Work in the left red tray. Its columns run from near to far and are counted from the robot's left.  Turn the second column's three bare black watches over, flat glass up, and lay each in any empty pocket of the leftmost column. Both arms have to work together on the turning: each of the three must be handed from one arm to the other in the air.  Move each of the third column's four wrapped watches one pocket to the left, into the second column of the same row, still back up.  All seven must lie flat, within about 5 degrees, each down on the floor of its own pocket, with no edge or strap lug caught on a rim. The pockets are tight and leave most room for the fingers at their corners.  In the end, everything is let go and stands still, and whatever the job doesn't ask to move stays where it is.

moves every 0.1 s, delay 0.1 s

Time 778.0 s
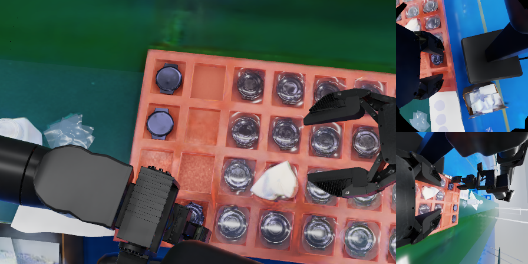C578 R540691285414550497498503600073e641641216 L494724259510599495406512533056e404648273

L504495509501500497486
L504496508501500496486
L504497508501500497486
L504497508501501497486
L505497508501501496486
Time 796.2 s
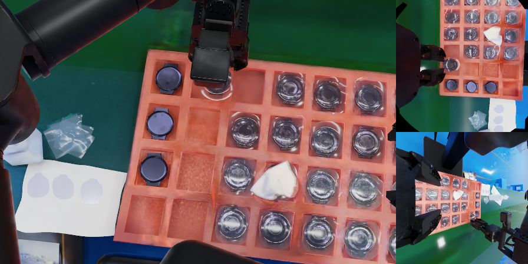C578 R570690279437577506510501599074e641636197 L511717328501599487401502513022e447646291

L492508501e502494501
L497508502
L501508499
L501508499
L501506500
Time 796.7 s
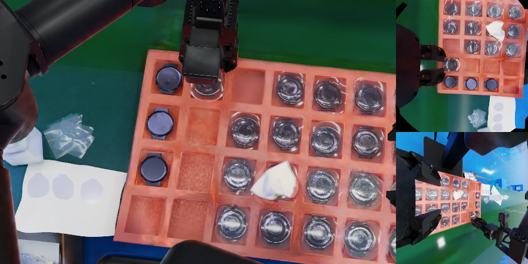C578 R570690279437577506510501599074e641636197 L509721328500599485401502512022e448646291

L501506500
L501507500
L501507499
L501503499e502497500
L501502499e501496501
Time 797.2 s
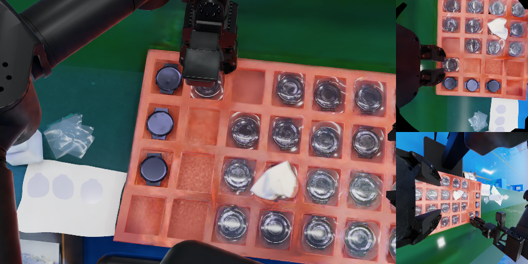C578 R570690279437577506510501599074e641636197 L509724328500599485401502511022e448647291

hold
hold
hold
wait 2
L501497499500500500540
L501493499500500500540
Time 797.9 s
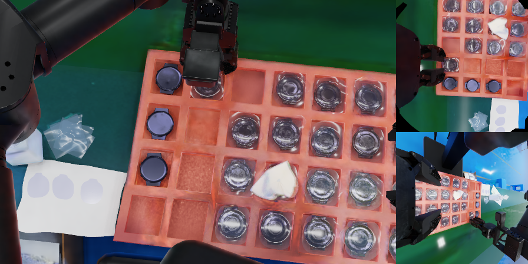C578 R570690279437577506510501599074e641636197 L509724328500599485401502512028e448645291

L500489500500500500540
L499488502500500500530
L506492488503499500519
L512495474506498499510
L508496480504500499500
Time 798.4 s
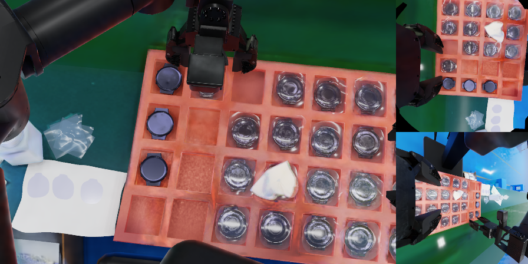C578 R570690279437577506510501599074e641636197 L512721322500599488401501510076e444643291

L505501482503500500500
L507505481504498500500
L508506478504500499500
L504503488
L503502491502499500500
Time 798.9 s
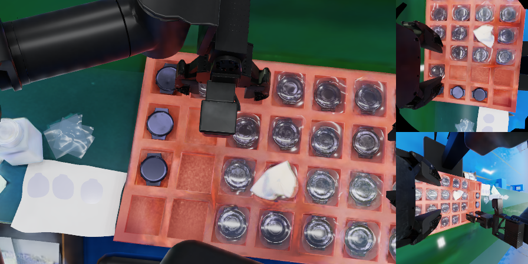C578 R570690279437577506510501599074e641636197 L515723313501600494401501510076e437642290

L504503490503499500500
L504503489
L503503492501500499500
L503502494502499499500
L502502494
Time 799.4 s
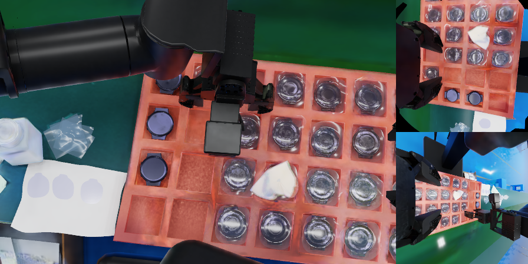C578 R570690279437577506510501599074e641636197 L516724309501600497400501509076e436643290

L503502494
L502502495501499500500
L502501495
L501500497
hold
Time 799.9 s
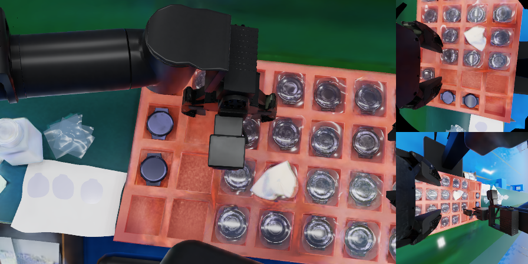C578 R570690279437577506510501599074e641636197 L517725306501600498400501508076e436643289

hold
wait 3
L502505500
L504511498
L503512498
L501511499
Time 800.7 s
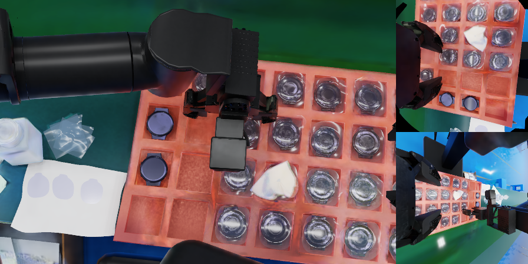C578 R570690279437577506510501599074e641636197 L518728306501600498400502508076e436644289

L495506498
L491502495
L489502494
L490501494
L502499501
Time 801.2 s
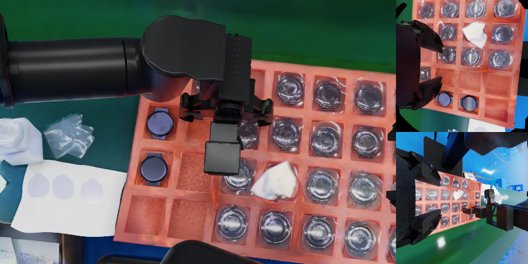C578 R570690279437577506510501599074e641636197 L516729305502600499400503507077e435645289

L514497508
L512499507
L504500503
L500502501
L500503499
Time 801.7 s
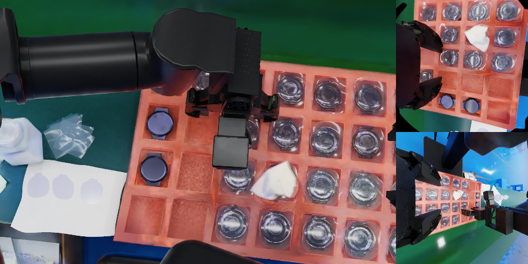C578 R570690279437577506510501599074e641636197 L519729307501600498400501508077e437645290

L498505499
L496506500
L495506499
L496505499
L497503498
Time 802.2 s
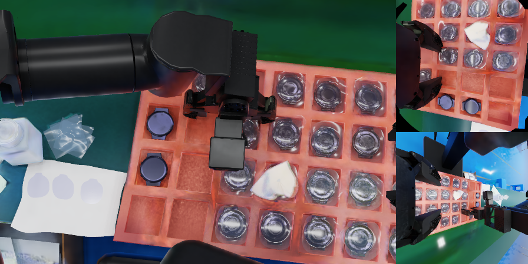C578 R570690279437577506510501599074e641636197 L518730307502600499400502508077e436646289

L497503497
L497503495500501501500
L497503494500502501500
L498503492499503501500
L498503492498502501500
